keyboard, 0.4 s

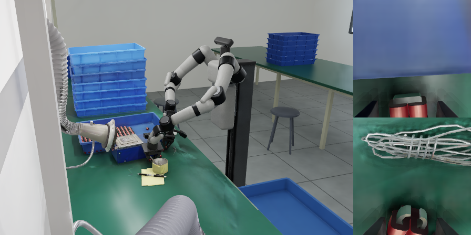R -64 801 1692, -18 98 -3, 19 0 -98, 31. L -137 798 1541, -12 94 31, 93 0 36, 35. Camera 818, 0 34 94, 100 0 0

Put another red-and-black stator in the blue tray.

R> d2 r3 x19 L> z2
